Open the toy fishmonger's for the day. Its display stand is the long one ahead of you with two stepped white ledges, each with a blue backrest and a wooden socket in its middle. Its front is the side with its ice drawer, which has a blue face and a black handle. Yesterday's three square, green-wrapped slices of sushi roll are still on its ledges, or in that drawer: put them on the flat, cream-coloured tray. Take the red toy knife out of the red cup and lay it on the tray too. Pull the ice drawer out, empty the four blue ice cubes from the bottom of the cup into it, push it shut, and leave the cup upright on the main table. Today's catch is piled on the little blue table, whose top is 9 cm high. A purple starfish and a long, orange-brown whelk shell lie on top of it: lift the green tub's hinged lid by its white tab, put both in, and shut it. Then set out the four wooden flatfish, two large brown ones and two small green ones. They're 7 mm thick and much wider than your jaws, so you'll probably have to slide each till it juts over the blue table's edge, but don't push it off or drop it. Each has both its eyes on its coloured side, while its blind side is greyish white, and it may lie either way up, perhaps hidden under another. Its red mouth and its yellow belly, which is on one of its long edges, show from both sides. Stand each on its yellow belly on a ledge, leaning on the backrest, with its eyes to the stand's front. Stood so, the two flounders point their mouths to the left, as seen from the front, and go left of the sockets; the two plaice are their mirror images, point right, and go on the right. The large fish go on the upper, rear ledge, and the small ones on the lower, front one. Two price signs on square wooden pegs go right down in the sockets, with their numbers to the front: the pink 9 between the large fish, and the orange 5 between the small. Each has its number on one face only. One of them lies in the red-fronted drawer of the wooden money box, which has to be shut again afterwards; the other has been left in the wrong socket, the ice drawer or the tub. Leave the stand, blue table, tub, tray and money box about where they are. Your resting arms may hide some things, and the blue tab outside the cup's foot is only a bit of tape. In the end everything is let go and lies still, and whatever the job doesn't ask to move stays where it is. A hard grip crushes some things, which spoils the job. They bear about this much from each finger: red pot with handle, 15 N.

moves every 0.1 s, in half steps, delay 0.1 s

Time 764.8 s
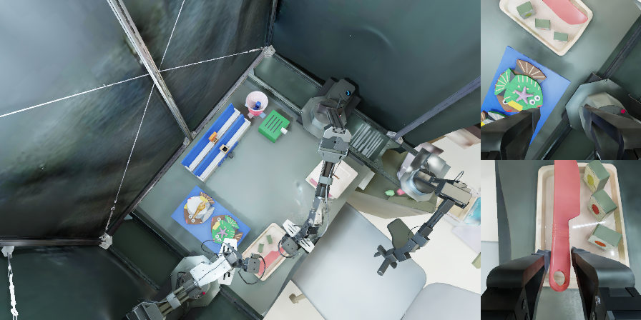C577 R545864236456579457569499428022 L486822228501600500513499599052

R515516493497494502490
R515514496
R518510496
R516506498
R515504496
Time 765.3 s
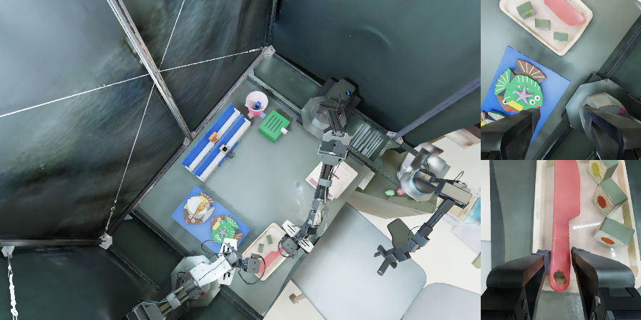C577 R546870236456579457569499428022 L486822228501600500513499599052

R515500496
R510496497500498500490
R509496498
R509496498
R508486494
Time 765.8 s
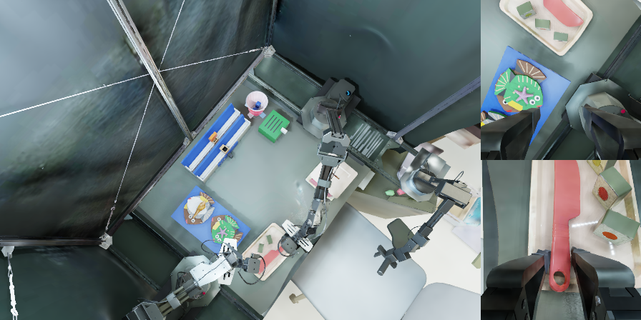C577 R546873237456579458569500427022 L486822228501600500513499599052

R509486495
R509486495
R508486494
R508486494
R508484494
R509486495
R508486494
R508484494
R506484495
R508484494
R508486494
R506484495
R509484495
R508482494
R508486494
R508486494
R508486494
R506484495
R506484495
R508486497
R508486497
R508486497
R505482496
R505484496
R511482491
R516480488
R520482484
R522478480
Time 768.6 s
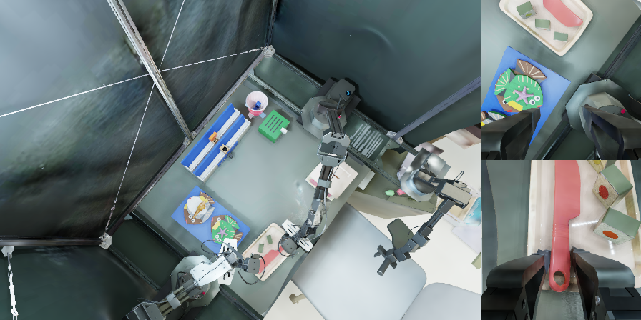C577 R546873237456580458569500427021 L486822228501600500513499599052

R518484478
R515492480496496501490
R512492483
R511492481
R512494480494498502490
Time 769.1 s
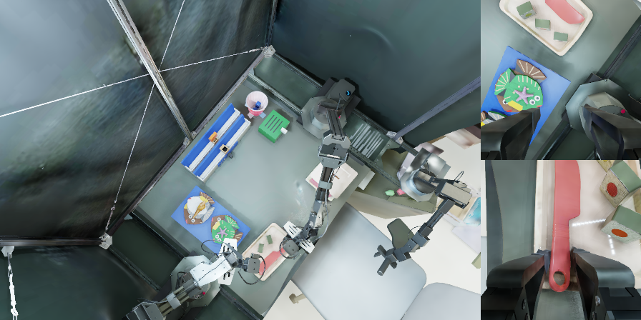C577 R548874235456580458569500428021 L486822228501600500513499599052

R512492480494496502490
R512494483496496501490
R500500500500500500490
R500500500
hold
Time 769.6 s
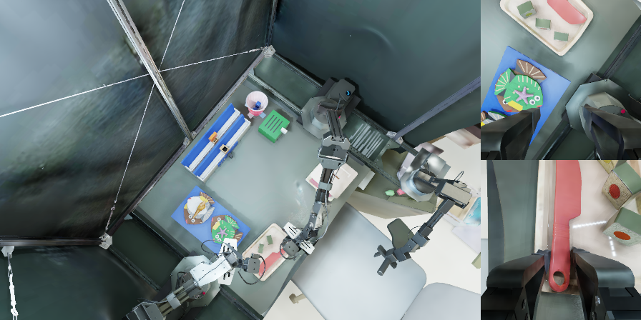C577 R548875234456579457569500428021 L486822228501600500513499599052

hold
R500502500500500500509
hold
hold
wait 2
R500498500500500500514
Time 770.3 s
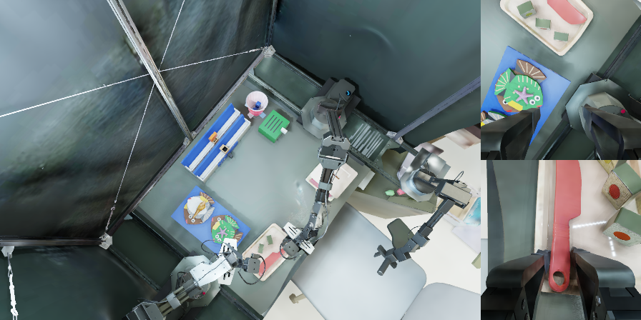C577 R548875234456579457569500428022 L486822228501600500513499599052

R500500500500500500511
R502498499500500500506
R505492496
R505496496
R505496496
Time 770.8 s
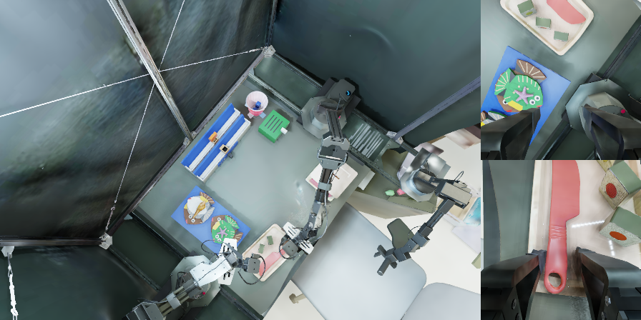C577 R547876235455579458569501428032 L486822228501600500513499599052

R516462508
R528426516
R539404533505498493500
R547390540509496488500
R545412557515498480506
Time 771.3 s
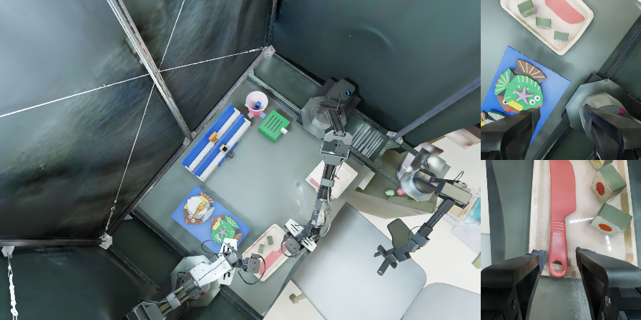C577 R550868239457582462569502427032 L486822228501600500513499599052

R540434567519498475506
R532454556515500480500
R529460559517500479500
R532464566520500477500
R531466555515500480500
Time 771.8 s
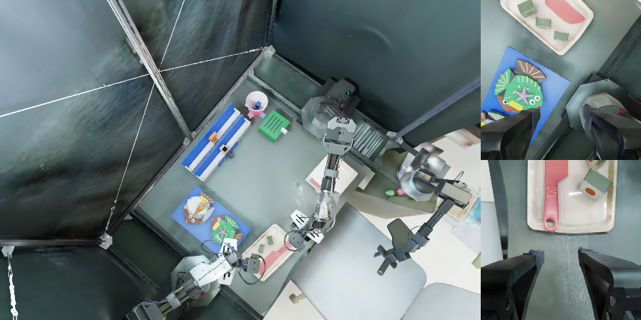C577 R558860252472593476570503428038 L486822228501600500513499599052

R530468558517500479507
R538470564520498477507
R531472555517498479500
R530474558517498479500
R537474563520498477500
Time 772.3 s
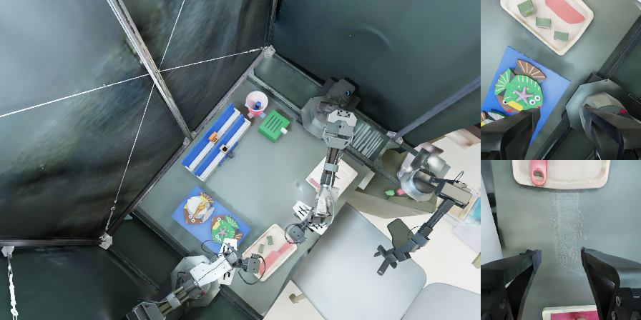C577 R565858265488599491571503429044 L486822228501600500513499599052

R532478556517500479500
R534482560518498478500
R538482567520498477500
R532484556517498479500
R535486557517498479500
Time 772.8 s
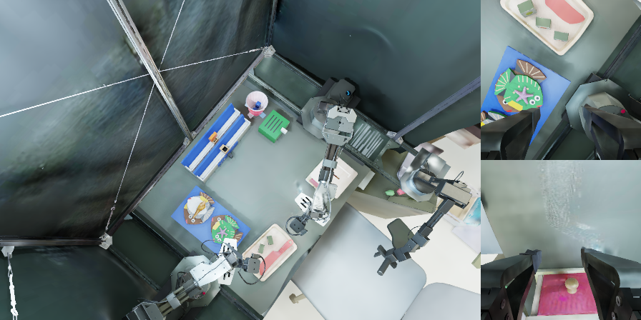C577 R573857278504600508572503430044 L486822228501600500513499599052

R537490563520498477500
R535490557517498479500
R528494549515500483500
R525498541512498486500
R521502537512498486500
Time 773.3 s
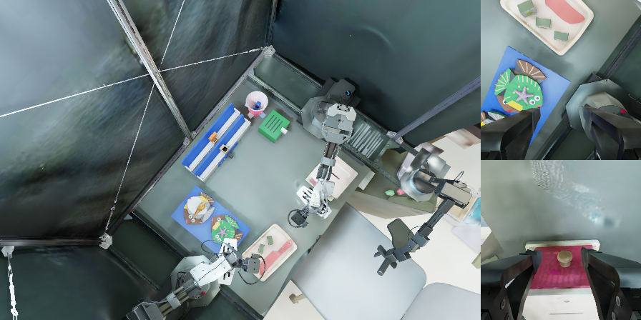C577 R579858289518596522572502431044 L486822228501600500513499599052

R518500532509500488500
R514500527507500489500
R513500523505500491500
R512498519504498492500
R510498515503498495500
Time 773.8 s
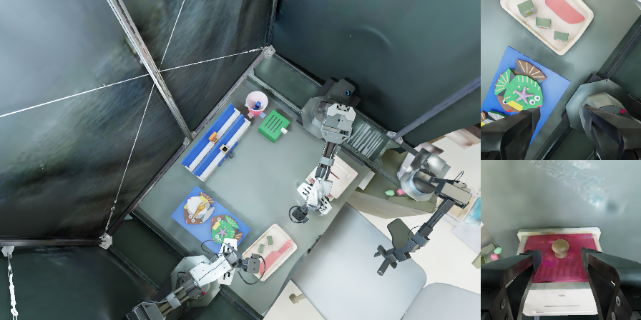C577 R582859294524593528572502431044 L486822228501600500513499599052

R505494506500498497500
R502488496496498501500
R502490496
R502490496
R503488498
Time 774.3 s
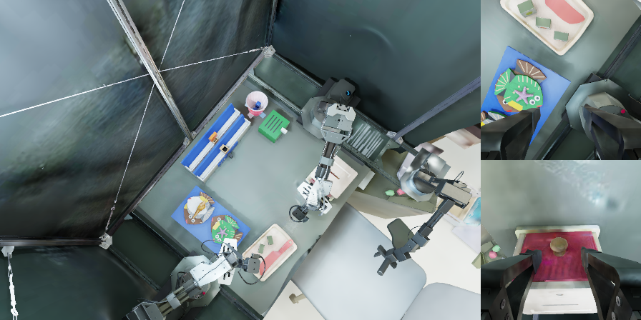C577 R582859295525592530573502432044 L486822228501600500513499599052

R503488498
R502488496
R502488496
R503488498
R503490498
R505490496
R503488498
R503488498
R503488498
R503490498
R503488498
R505490496
R505488496
R506488498
R503490498
R505490496
R505488496
R503488498
R503488498
R503490498
R506488498
R503488498
R509510505499498498500
R515528509
R518536514502498496500
R517526512
R517524512
R519524511
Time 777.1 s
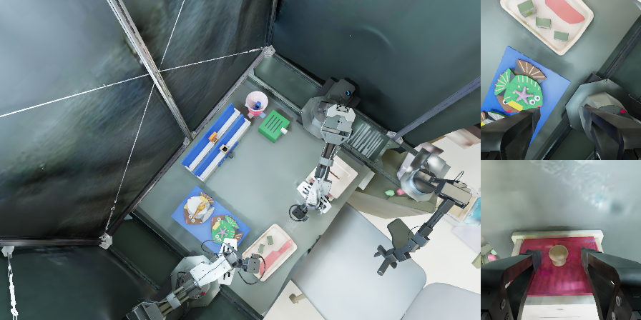C577 R583864296525592529572502431044 L486822228501600500513499599052

R516524510
R517522509
R516520510
R510506503497496500500
R503492495496498501500
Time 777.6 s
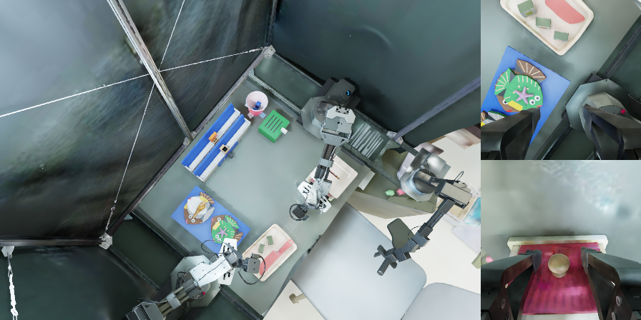C577 R584868297526592529572502431044 L486822228501600500513499599052

R503490498
R503488498
R505490496497498500467
R505490496497498500467
R506492498497498500480
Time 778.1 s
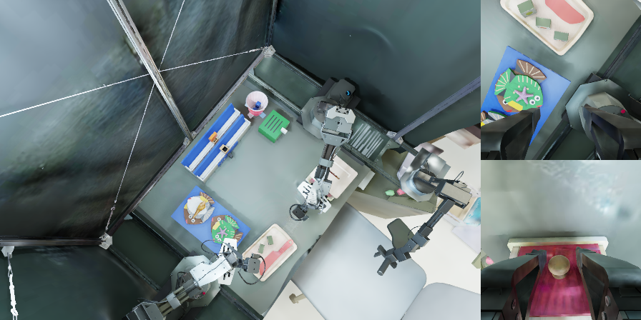C577 R584869297525592529572502431032 L486822228501600500513499599052

R505490496497498500491
R503490498497498500491
R503490498497498500491
R505490496
R506490498
R503490498
R503490498
R505490496
R505490496
R505490496
R505492496
R503492498
R503492498
R503490498
R505492496
R503492498
R505490496
R503490498
R503490498
R503492498
R503490498
R503490498
R503492498
R503492498
R503492498
R503492498
R503492498
R503492498
R486498483
R470502468
R458506457
R453508453
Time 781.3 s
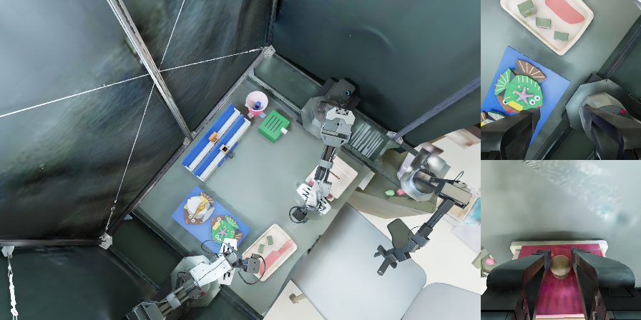C577 R582868293524593528574501433022 L486822228501600500513499599052

R450510453
R450510453
R454508455
R458508459
R464506467
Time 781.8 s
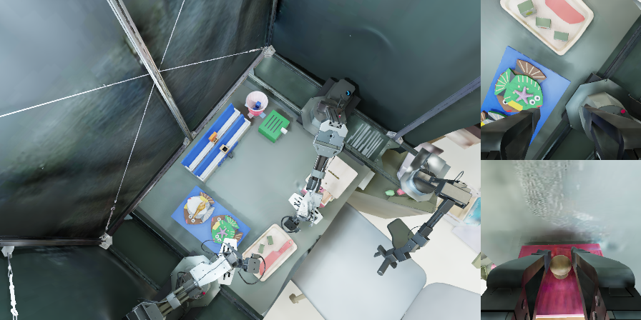C577 R573869284524593528574501432022 L486822228501600500513499599052

R469506474
R474504477
R477506480
R479504483
R479504486
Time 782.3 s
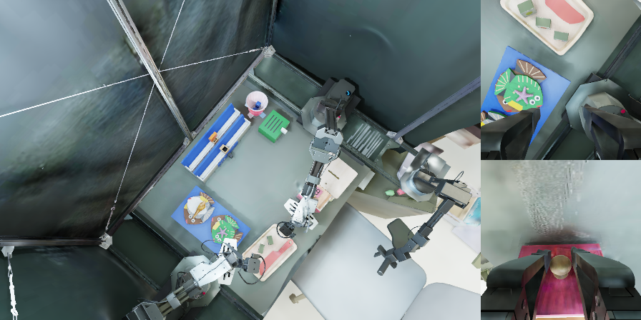C577 R569870279525593528574501432022 L486822228501600500513499599052

R480506485
R483504488
R489504493
R495502497
R498502497
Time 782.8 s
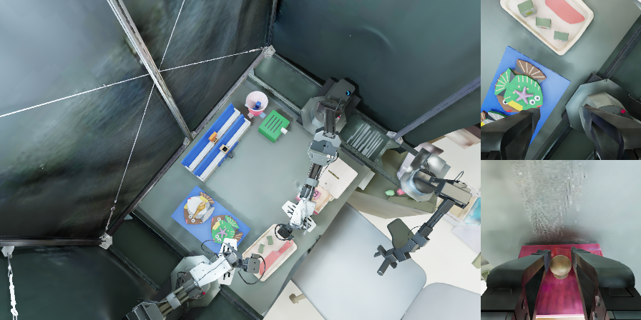C577 R567870277525593528574501432022 L486822228501600500513499599052

R496502498
R496502498
R495502497
R495502497
R496502498
R496502498
R496502498
R498502497
R496502498
R496502498
R496502498
R496502498
R496502498
R496502498
R496502498
R496504498
R496502498
R498502497
R496502498
R498502497
R496502498
R496502498
R496502498
R496502498
R496502498499502498514
R498502497499502498508
R496502498
hold
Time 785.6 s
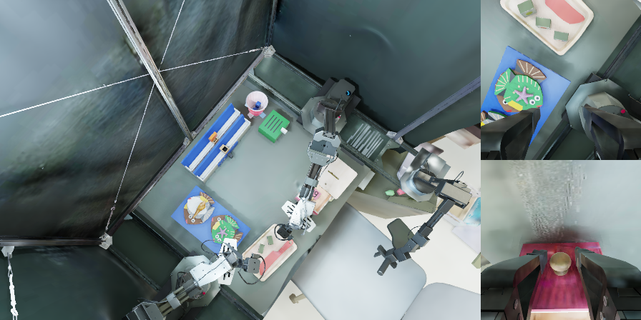C577 R567870277525593528573500432030 L486822228501600500513499599052

hold
hold
hold
R501504502500500500516
R500502500500500500516
R498502501500500500510
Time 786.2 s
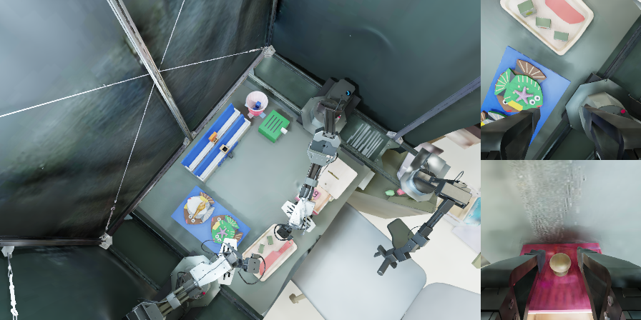C577 R567870276525593527573500432039 L486822228501600500513499599052

hold
hold
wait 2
R491464495
R482428486
R457432493494492505500
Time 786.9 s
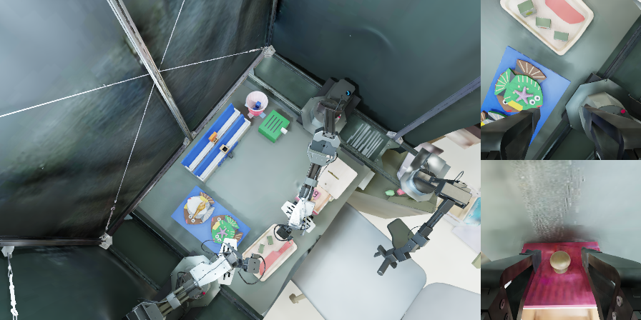C577 R566867276525593527573500432045 L486822228501600500513499599052

R434454506487482510500
R442470507487484510500
R437474514486482511500
R435480521486476511500
R437484524489478511500
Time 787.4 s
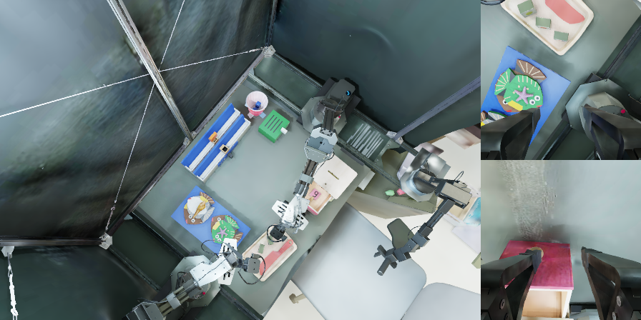C577 R554861277518595524582499443045 L486822228501600500513499599052

R432486530491478512500
R429486533493474513500
R435488531493476513500
R434488536494474512500
R434488542497472512500
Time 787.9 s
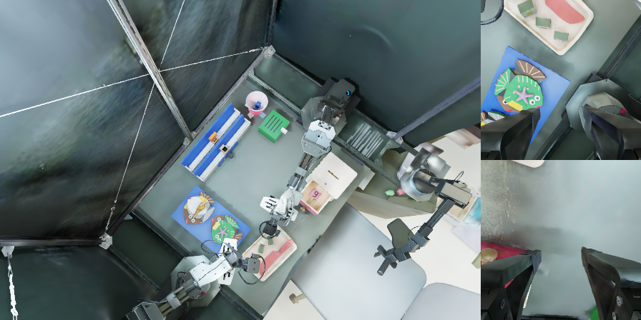C577 R539861283506598521592503460045 L486822228501600500513499599052

R443488537499476511500
R440488540499474511500
R436488545500470513500
R449488538500474510500
R445488543503474510500
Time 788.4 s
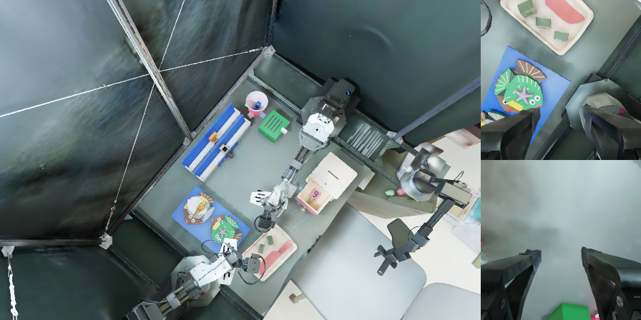C577 R526861291494598520598509482045 L486822228501600500513499599052

R443490550505470509500
R455490540502476509500
R452490546505474509500
R448488551507468509500
R461488541506476508500
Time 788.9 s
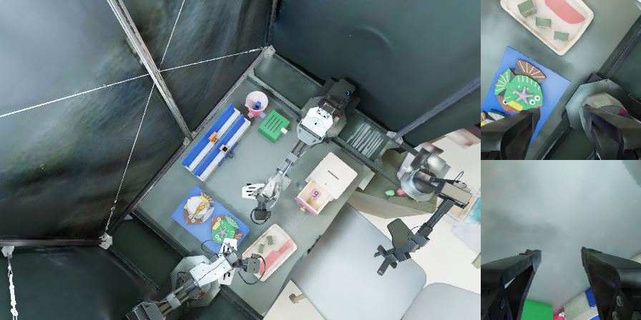C577 R515861300485597521599515504045 L486822228501600500513499599052

R457490546506476508500
R452490553509468508500
R467490542508476507500
R463490547509476505500
R461492554512468506500
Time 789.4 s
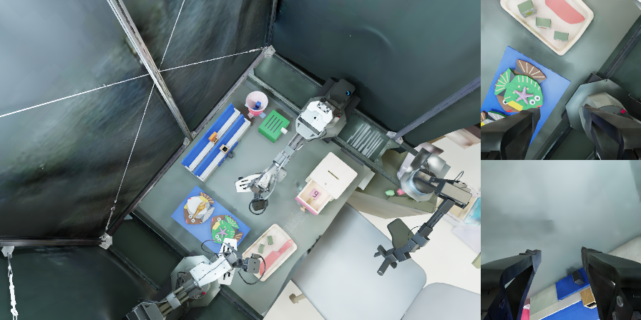C577 R506861309477595523595517524045 L486822228501600500513499599052

R457492562515462506500
R455494566517464505500
R461496567518464504500
R464498564520462502500
R470502562518464501500
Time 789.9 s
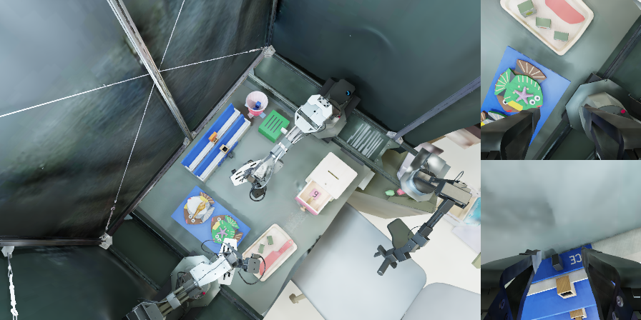C577 R496862322468591526583514554045 L486822228501600500513499599052

R476502554517468499500
R485502545514476499500
R491502537513480500500
R494502531512484499500
R498504527509486498500
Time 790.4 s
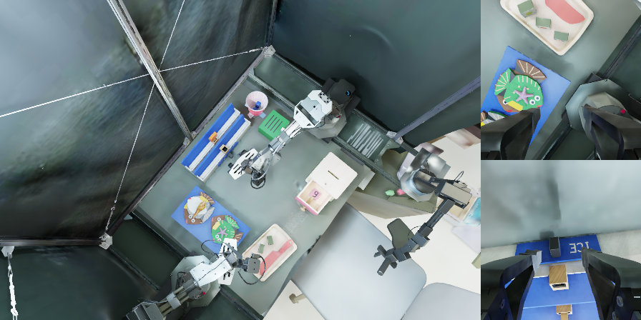C577 R492863332463588528569506572045 L486822228501600500513499599052

R499502524509488498500
R499504521507490499500
R499502521507490499500
R501500517507492499500
R502498509
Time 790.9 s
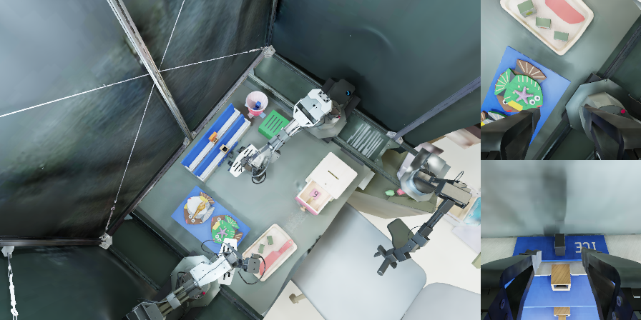C577 R491865336462587530563501578045 L486822228501600500513499599052

R503496500500500500500
R502496499
R503496500
R500494500
R501494502
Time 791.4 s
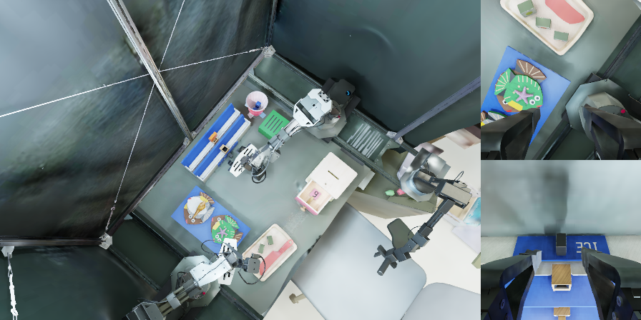C577 R491865336462587530563501578045 L486822228501600500513499599052

R501496502
R501496502
R501496502
R500494500
R503496500
R502496499
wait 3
R497518510
R494534515502500499500
R494548518
R499544518505502496500
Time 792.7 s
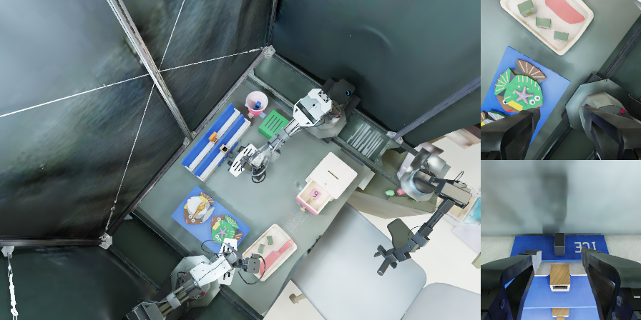C577 R490866336461587529562502579045 L486822228501600500513499599052

R500542516505502496500
R499538511
R500542513
R500538516
R500534513
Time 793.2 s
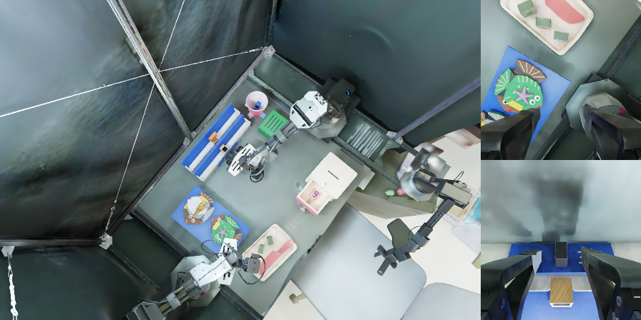C577 R488871338461587530562501578045 L486822228501600500513499599052

R502522506500500497500
R502510499500500500500
R502506499
R503508500
R503508500500500497461
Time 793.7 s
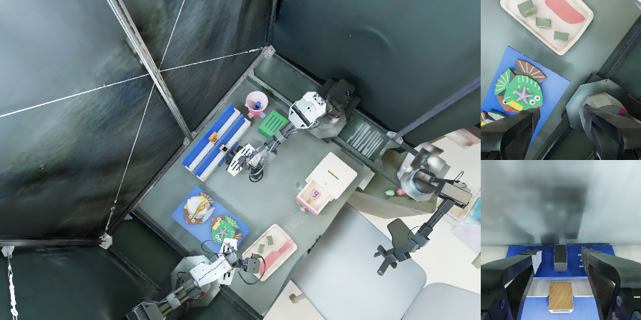C577 R488872338461587530562501578045 L486822228501600500513499599052

R503508500499500498461
R502506499500500500475
R503508500502500499494
R500506500500500500494
R501508502500500500494
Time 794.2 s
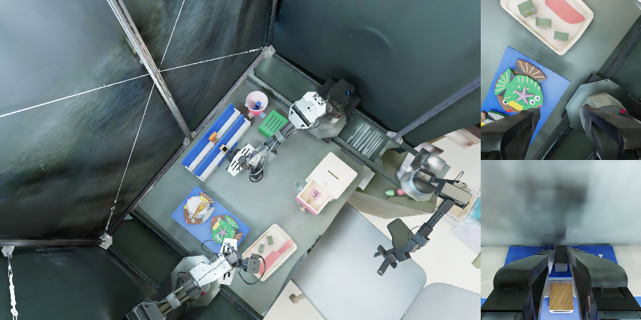C577 R488872338461587530562501578014 L486822228501600501513499599052

R503508500
R501506502
R501508502
R501508502
R501506502
R501506502
R501506502
R501506502
R523506487
R543506474
R557506463500500497490
R562506456
R557506460
R552506466
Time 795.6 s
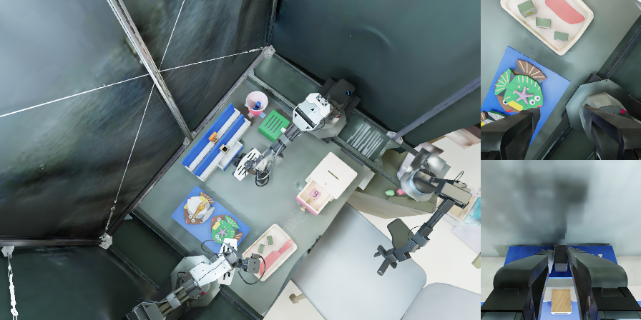C577 R495872332460587530562501579014 L486822228501600501513499599052

R545508473
R538506477
R535508483
R530506484
R529506485
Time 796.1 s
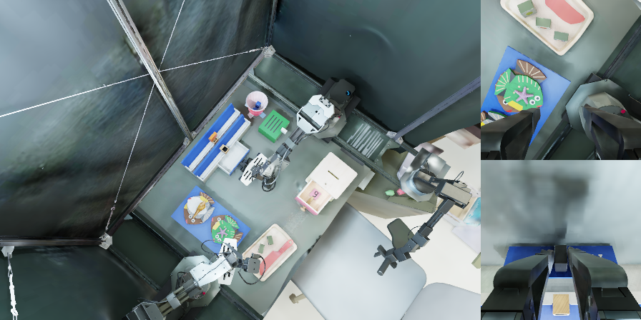C577 R501872327460587530562501579014 L486822228501600501513499599052

R527508486
R527506489
R522508493
R512506493
R506506495
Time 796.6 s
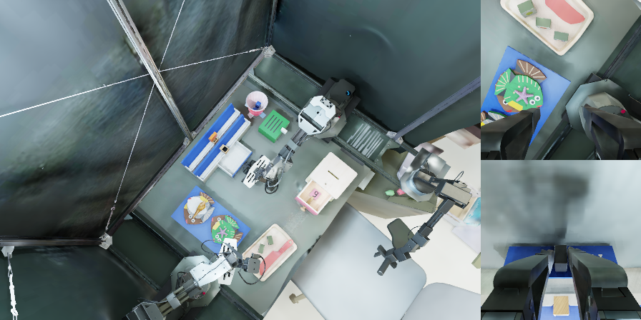C577 R504872325460587530562501579014 L486822228501600501513499599052

R506506495
R508506497
R506506498
R505506496
R508508497
R506506495
R506508498
R505506496
R508508497
R506506495
R505506496
R506506495
R505506496
R505506496
R508506497
R505506496
R508508497
R506508495
R506506498
R506506498
R508508497
R508508497
R506506495
R505506496
R506508495
R508506497500502500514
R506508495500500497510
R508508497502500499506
R506508498
R505506496
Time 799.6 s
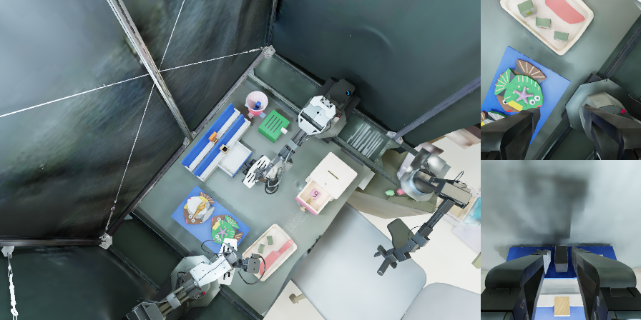C577 R505872325461587529562502578023 L486822228501600500513499599052

R505506496
R505508496502500499519
R505506496502500499519
R505506496502498499511
R505506496
R503508498
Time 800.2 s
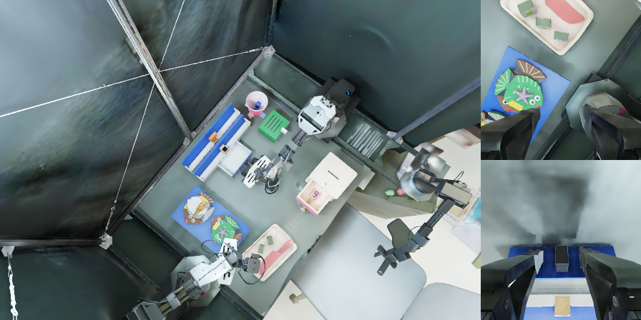C577 R505872325461587530562501578041 L486822228501600500513499599052

R503506495
R505508496
R513472484499500498500
R522436473498498501500
R525408493500506503500
R524400517502514503500
R520422548507522502495
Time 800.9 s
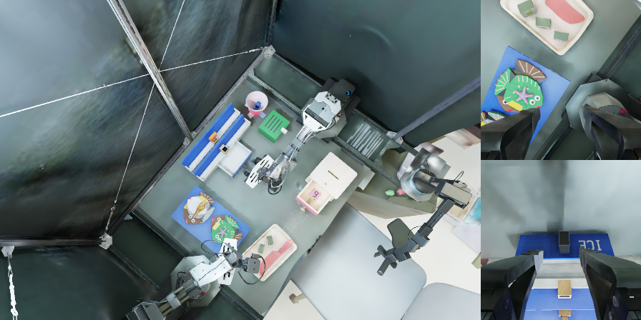C577 R508862325461587531564501576041 L486822228501600500513499599052

R517442563508524504495
R516456572511526504500
R513476556508520501500
R515480557510522503500
R520478568510526503500
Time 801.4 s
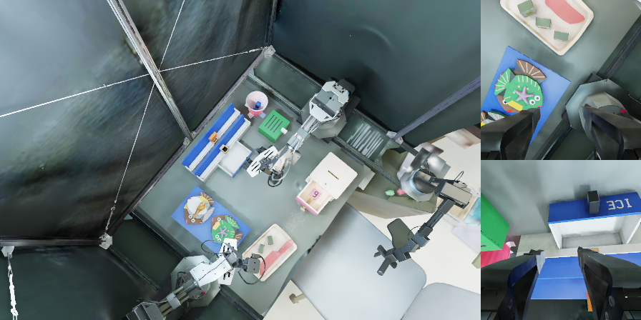C577 R511851336465584542576499565036 L486822228501600500513499599052

R519478569510524503500
R520476574511526504495
R522478579511530504495
R522484569512526503500
R523486574512528503500
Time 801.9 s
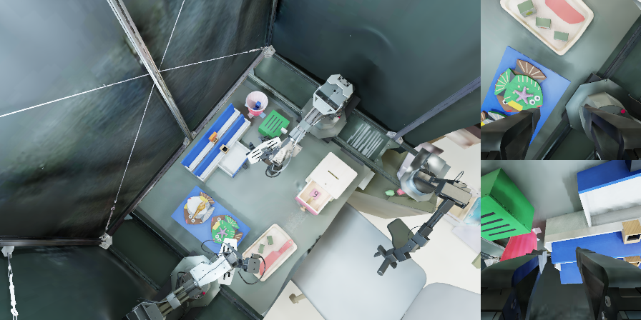C577 R515845350471580553587499549032 L486822228501600500513499599052

R523486578512530503500
R522488569510526503500
R521490572511528501500
R524492575512530503500
R522494569511526501500
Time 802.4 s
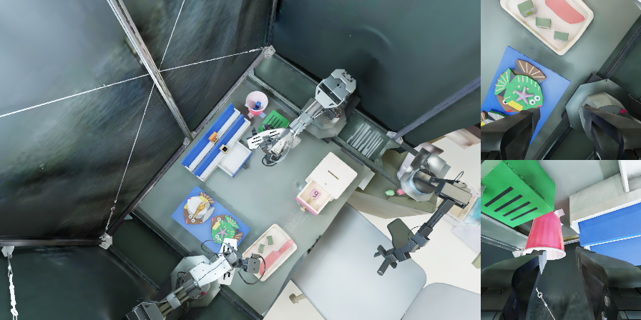C577 R520841365481575563595499530032 L486822228501600500513499599052

R524496573511528501500
R525498577512530503500
R523500568511526501500
R522504569511526501500
R524508573512528503500
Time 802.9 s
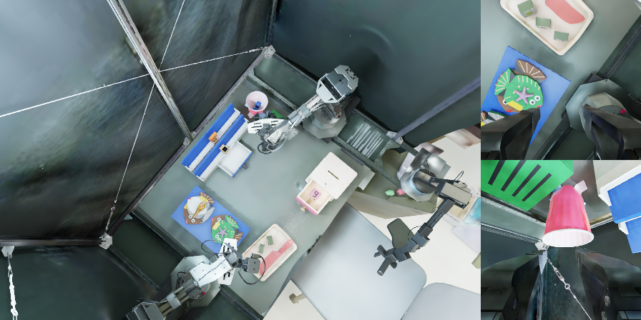C577 R523839378491571570599501511032 L486822228501600500513499599052

R523510568511526501500
R519520556510522500500
R517528545509518498500
R514534537508514497500
R513534533508510494500
